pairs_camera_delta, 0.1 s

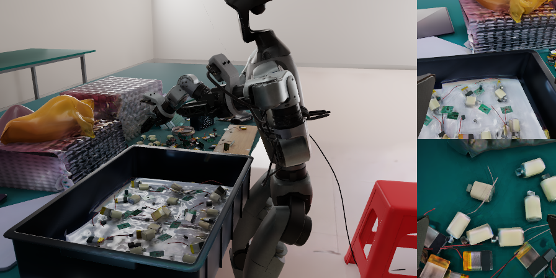R -199 -38 1324, -61 59 53, 46 -28 84, 82. L -33 -68 800, -85 9 52, 47 -30 83, 82. Camera 457, 0 -95 -32

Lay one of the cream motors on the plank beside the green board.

R: position x=-2 y=+1 z=+1 rotation rx=+0.0 ry=+0.7 rz=+0.2 grip=-40
